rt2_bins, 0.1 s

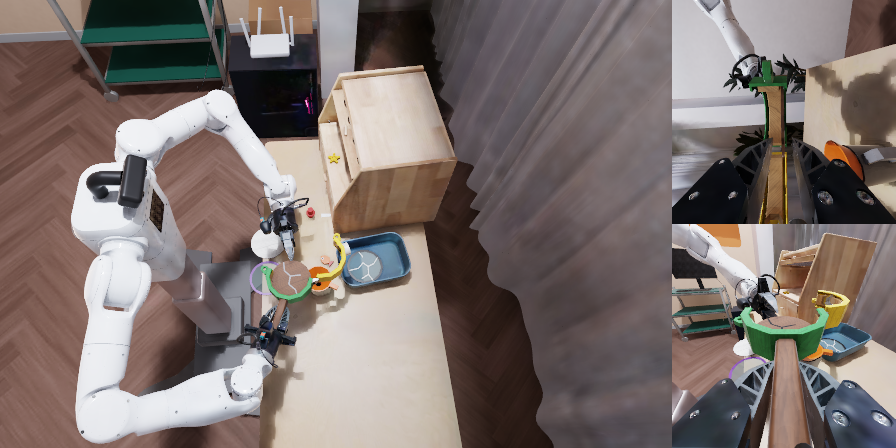R 353 -220 191, 29 88 -37, 95 -32 -1, 24. L 393 -48 186, 11 -99 -8, 3 8 -100, 21. Camera 472 -586 1431, 5 46 -89, 100 -9 1

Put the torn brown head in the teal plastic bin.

0 128 128 128 128 128 128 255 126 123 127 128 128 128 191
